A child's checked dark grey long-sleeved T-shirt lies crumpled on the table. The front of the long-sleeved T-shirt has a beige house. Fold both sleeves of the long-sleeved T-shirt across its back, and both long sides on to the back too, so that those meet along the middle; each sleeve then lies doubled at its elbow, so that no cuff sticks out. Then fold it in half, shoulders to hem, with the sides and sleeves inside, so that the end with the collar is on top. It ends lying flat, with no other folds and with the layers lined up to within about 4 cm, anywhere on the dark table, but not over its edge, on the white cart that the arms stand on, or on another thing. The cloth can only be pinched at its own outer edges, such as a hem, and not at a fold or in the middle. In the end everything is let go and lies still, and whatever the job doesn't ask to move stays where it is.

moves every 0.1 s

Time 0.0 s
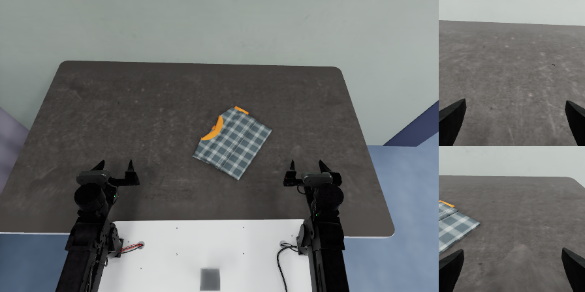C561 R573679335504526596600498496088 L418678334499528596600498501088

R491489503495497501500 L512489501497506502500
R482478506490494501500 L523479501494513504500
R479468509489493501500 L529471502494517505500
R480469509488493501500 L531473501492518505500
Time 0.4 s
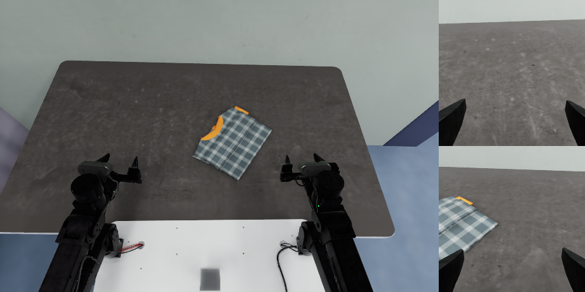C561 R565671337495538592600500506088 L426670335513535593599501486088

R480472508486493500500 L532475501492518505500
R479472507486493500500 L532475501493519505500
R479474507486493499500 L532475500493519505500
R479474507486493499500 L532474499493519505500
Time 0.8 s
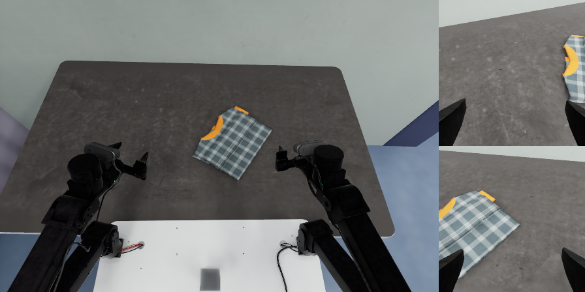C561 R556659340485553584599501517088 L438659336531544584593504463088

R479474507485493498500 L532475499493519504500
R479473507485493497500 L532476499493519504500
R479474507486492496500 L532475499493520504500
R479474506486492496500 L532474499494520504500
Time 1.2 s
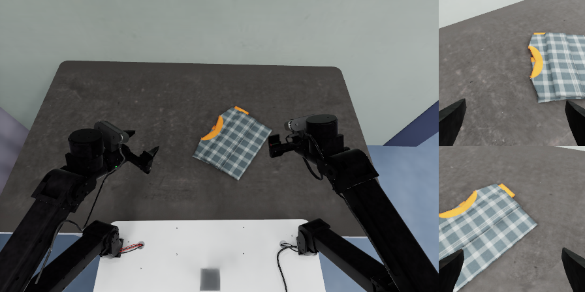C561 R548648343479567571596501527088 L449648337548552571582504442088

R478474506486492495500 L532475498494520503500
R477474506485491495500 L532475498494520503500
R478475506485491494500 L533474498494520502500
R478476505485491494500 L533474497494520502500
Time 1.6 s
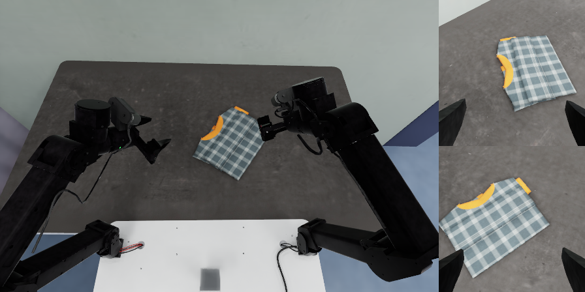C561 R539636346477579556593500537088 L462636338561558553565501424088

R487487501490494496500 L520486496496513501500
R496499497495497498500 L508498495498506501500
R500502498 L502502497498503501500
L502500499
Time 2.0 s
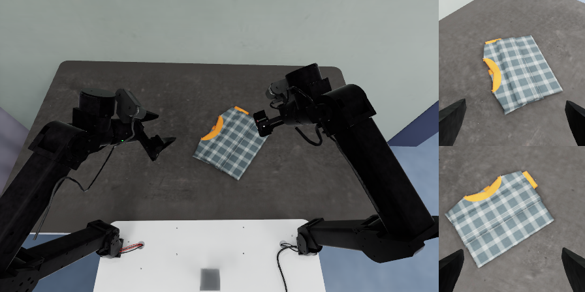C561 R537634346477583551592500540088 L465634338565560547559499420088

R498500501
R498500501
hold
hold
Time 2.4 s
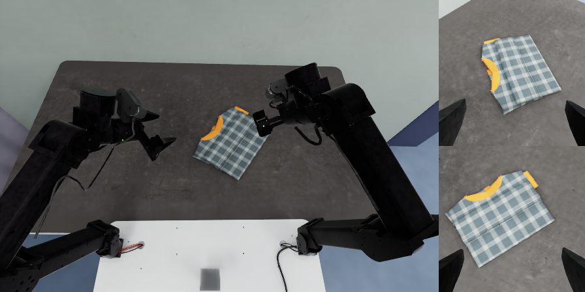C561 R537634346477583550591500540088 L465634337565560546558499419088

hold
hold
hold
R499511511499497501487
R498521522498494502487
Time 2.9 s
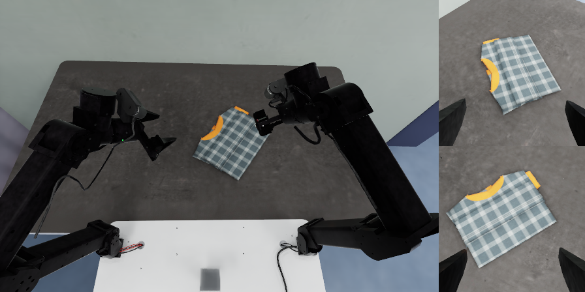C561 R536636348476584549590502543079 L465634337565560546558499419088

R498526527498493503493
R497524527499492504486
R496524528500491504486
R496524527500491504492
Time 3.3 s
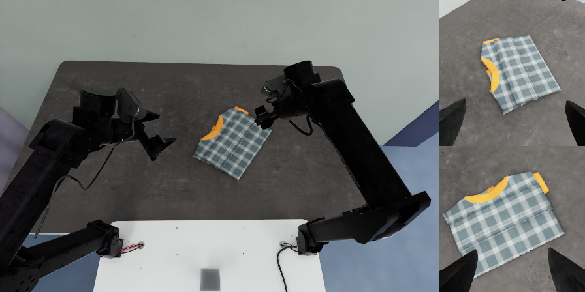C561 R535647358468584543586507551062 L465634337565560546558499419088

R496524527500492504486
R497525528501492505487
R497525527501492505493
R497524527501492505486
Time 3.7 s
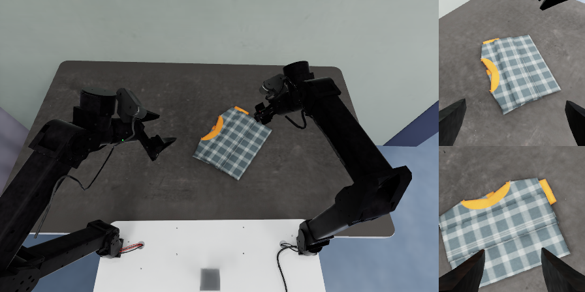C561 R534656367461583539581511558050 L465634337565560546558498419088

R496524528502492505486
R497524527502492505492
R497524527502492505500
R496525528502492506500
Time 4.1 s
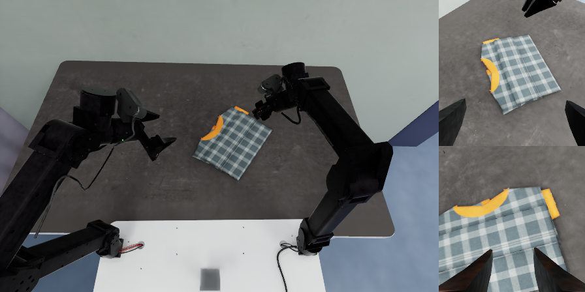C561 R533667378451580535574516566036 L465634337565560546558499419088

R496524528502493506500
R497523527503493506500
R497524527503493506500
R497523527503493506500
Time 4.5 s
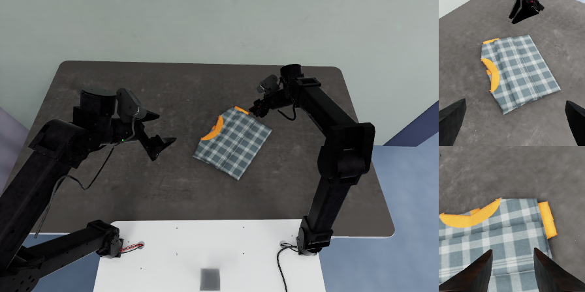C561 R532677388443576532567520572036 L465634337565560546558499419088

R497524527504493507500
R497524527504493507500
R498523525504494506500
R498514516503496504500
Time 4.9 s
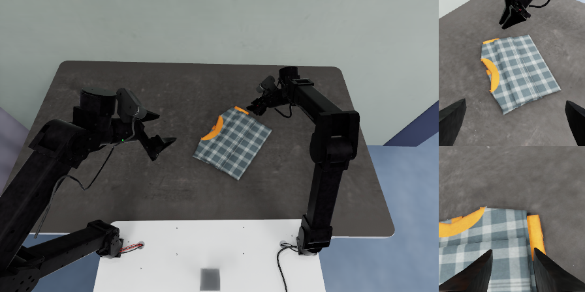C561 R531686397436571530560521577036 L465634337565560546558499419088

R498511513502496504500
R498511513502497504500
R499514511502497504500
R499511509501498503500
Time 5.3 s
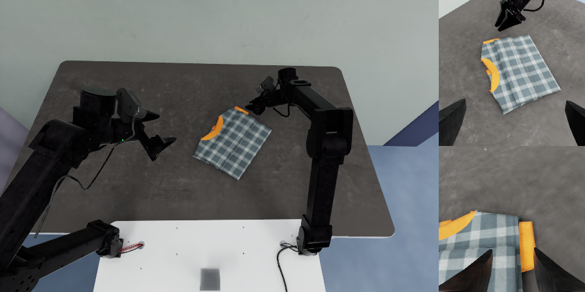C561 R530690402433568530557522579036 L465634337565560546558499419088

R499508509502498503500
R499507507501498503500
R500508506501498503500
R500507505
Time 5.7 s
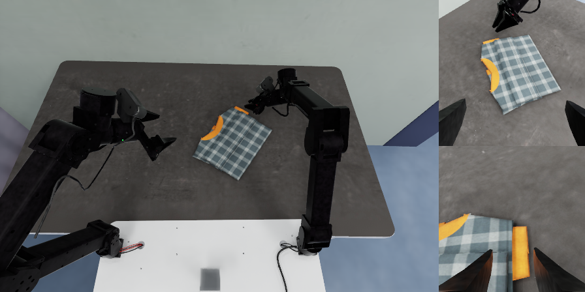C561 R530692405430565530555522581036 L465634337565560546558499419088

R500507505
R500507505500498502500
R500505503
R500504499
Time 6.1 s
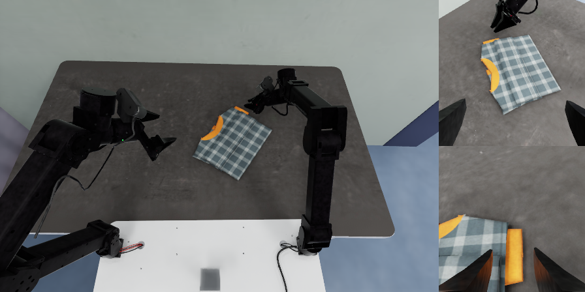C561 R530694407429564529553521582036 L465634337565560546558498419088

R500503498
R500503499
R500503499
R500503498
R500502499
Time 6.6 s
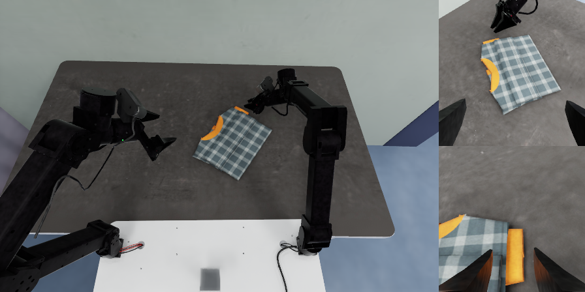C561 R530694406429564529553522582036 L465634337565560546558499419088

hold
hold
hold
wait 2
R495508504500501500493
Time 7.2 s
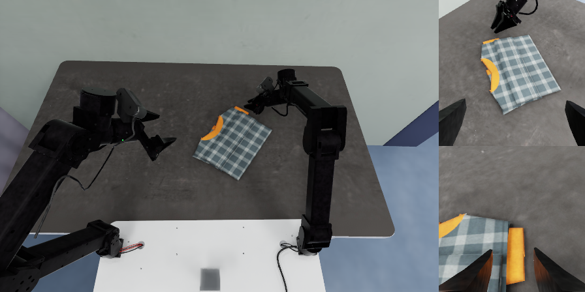C561 R530695406428564529553522582034 L465634337565560546558499419088

R491514508500501500493
R491516510
R491513509
R493510507
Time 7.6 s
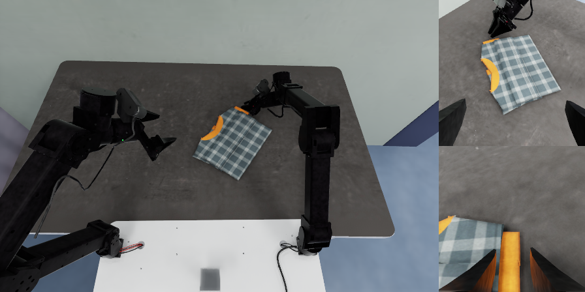C561 R527700409428563528552523582030 L465634337565560546558499419088

R495508505
R495507504
R495507504
R496507505
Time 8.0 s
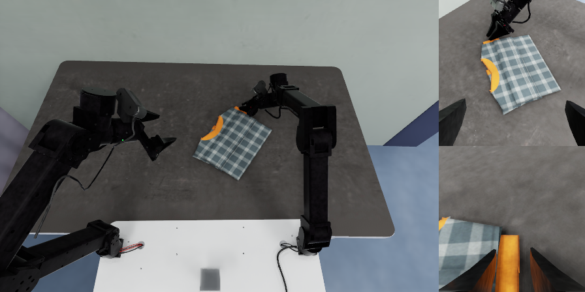C561 R525703410428563528553523582030 L465634337565560546558499419088

R496507505
R497506504
R498503502501501499470
R499501502501501499470
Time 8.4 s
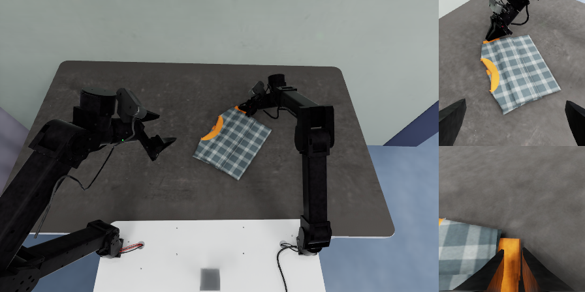C561 R524704410428563529553523582013 L465634337565560546558499419088

R500502501500501499485
R500501501500501499489
R500501501500501499489
R500501501500500499489
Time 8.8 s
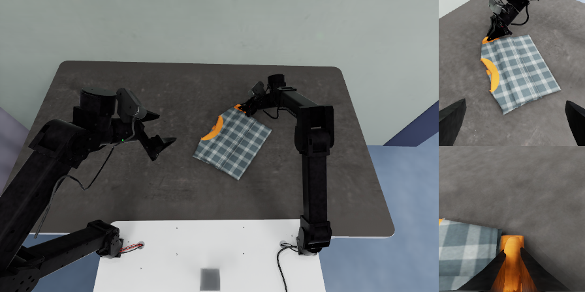C561 R524704411428563529553522582011 L465634337565560546558499419088

hold
hold
hold
hold
hold
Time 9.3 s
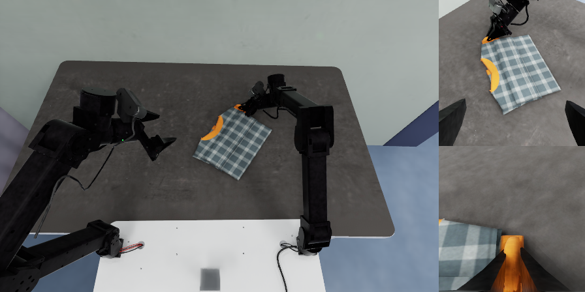C561 R524704411429564529553523582011 L465634337565560546558499419088

hold
R499485498 L487507502500497500479
R499470496 L475514504500494501479
R498459494 L469517505500492501489
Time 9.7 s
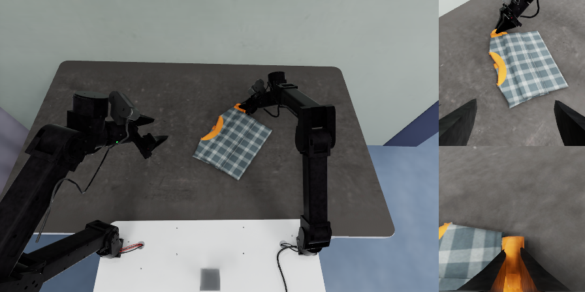C561 R523699410429564528553523581011 L459637338562561549563498422068

R499469497 L482510503500496500500
R499476495505499498490 L481510504501496500479
R499475492508499496490 L474515505501495500479
R497467493511498495490 L470517505500493500489
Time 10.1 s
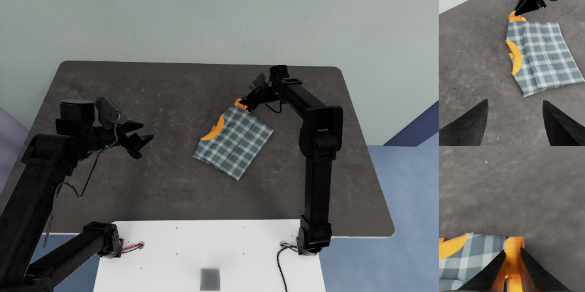C561 R523689407431565532553517583011 L449643340557561554570498428048

R496462494514497495490 L471516505501493499488
R497464491514497494490 L470516506501493499489
R498464491514497494490 L470516506501494499494
R498462491515497494490 L471516505502494500500
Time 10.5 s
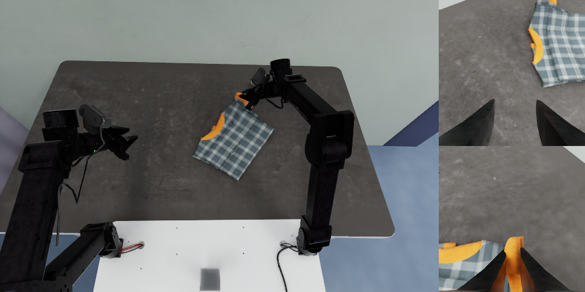C561 R522676403434564539550499586011 L436649342551561561577498437037

R497462489515498495490 L472516505502494499500
R497461489514498495490 L471516506502493499500
R498473494510499497490 L482510504502496499500
R499473493510499497490 L482510504502496500500
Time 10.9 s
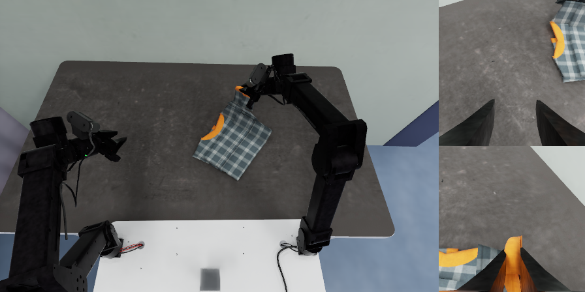C561 R521664400436561547548484586011 L427654343546559566583498444036

R498469490511499496490 L476512505503495499500
R496459488514499496490 L470516505502493499500
R497471492510499498490 L482510503502496499500
R499474493509499498490 L495503501
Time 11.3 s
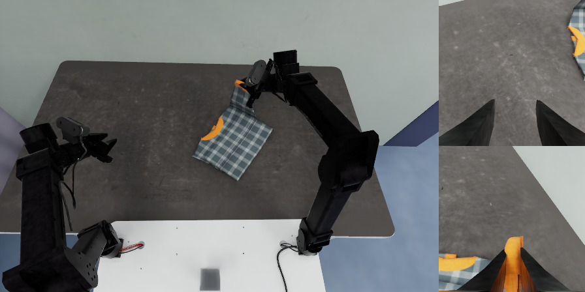C561 R520653396437557554546471584011 L418659345541557571587498451036

R498470490511500497490
R497460487514500497490
R497471492510499498490
R499473493509500498490
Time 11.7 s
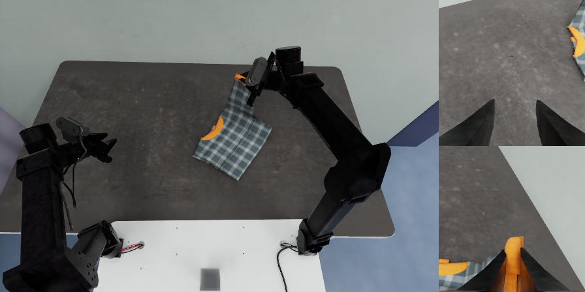C561 R519643392439552560544459580011 L418659345542557571587498450036

R498469490511501498490
R497458486514500498490
R498470491510500499490
R499472492509501499490
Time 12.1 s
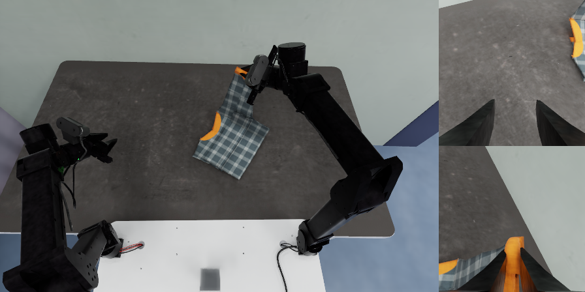C561 R518633388440546566543449574011 L418659345542557571587498450036

R498466490511501499490
R497457486514501499490
R499468491510501500490
R499469492510501500490
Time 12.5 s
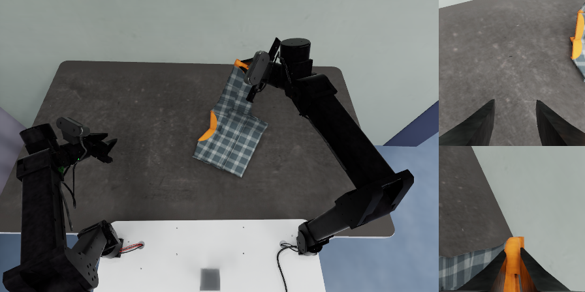C561 R516622384441538571543440568011 L418659345542557571587498450036

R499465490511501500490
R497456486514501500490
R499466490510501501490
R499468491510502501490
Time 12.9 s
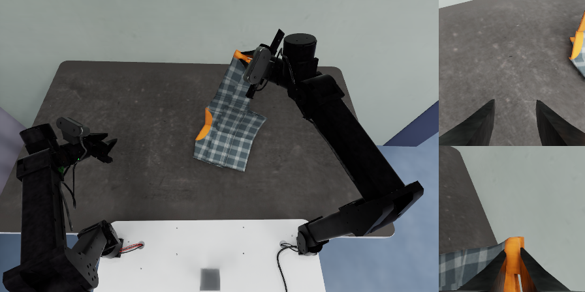C561 R515612381441531575543433561011 L418659345542557571587498450036

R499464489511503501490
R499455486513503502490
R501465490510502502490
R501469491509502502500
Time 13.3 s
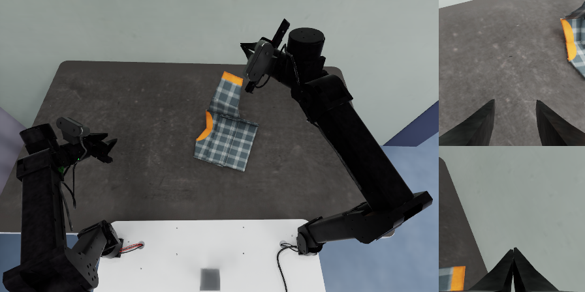C561 R514600377443520579545427551000 L418659345542557571587498450036

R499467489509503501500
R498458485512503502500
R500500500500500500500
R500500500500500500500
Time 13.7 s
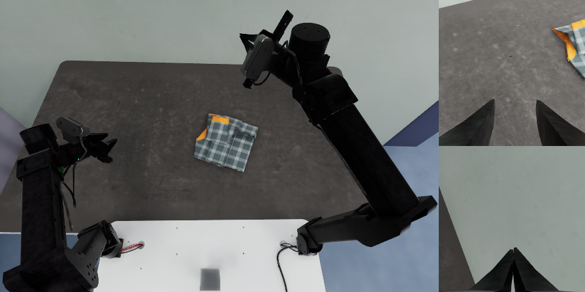C561 R513593375444515581546424546000 L418659345542557571587498450036

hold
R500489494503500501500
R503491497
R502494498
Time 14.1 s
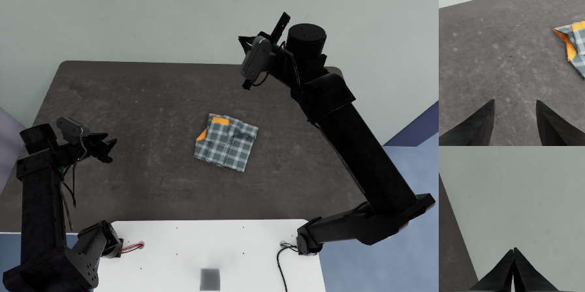C561 R512593374444516581545423546000 L418659345542557571587498450036

R502494498
R502494498
R502495498
R501497499
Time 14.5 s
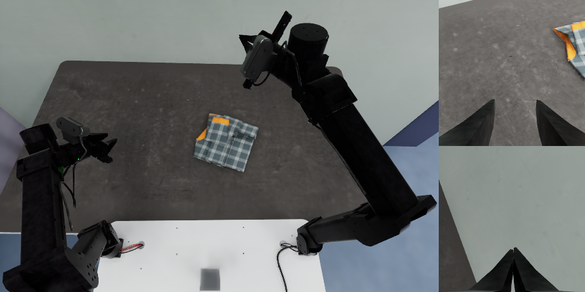C561 R513592374444514581546423545000 L418659345542557571587498450036

hold
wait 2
R499515502496499499514
R497530504493498498510
R496539506490497498506
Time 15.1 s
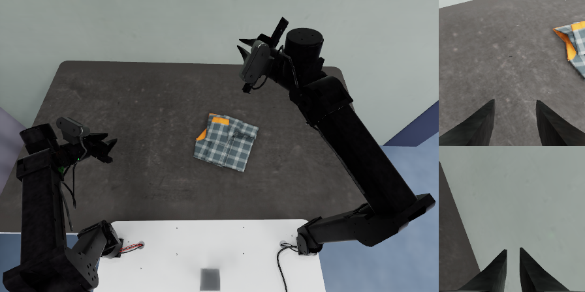C561 R512599375443519580544425549010 L418659345542557571587498450036

R495539506490497498507
R495539505490497498508
R495539505490496498505
R495539505490496498510
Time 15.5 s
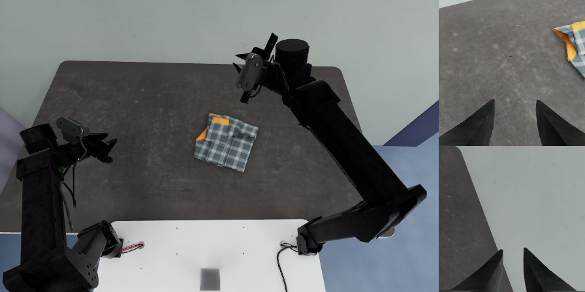C561 R511613377442531575539430559019 L418659345542557571587498450036

R495540504490496498509
R495539504490497499505
R495539505490497499510
R494539505490497499510
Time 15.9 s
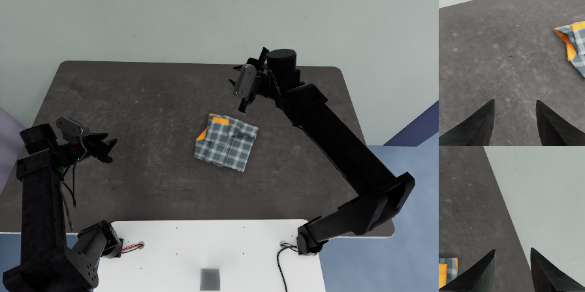C561 R510628379441542569535437569032 L418659345542557571587498450036

R494538505490497499505
R495538504490497499500
R495539504490497500500
R495539504489497500500
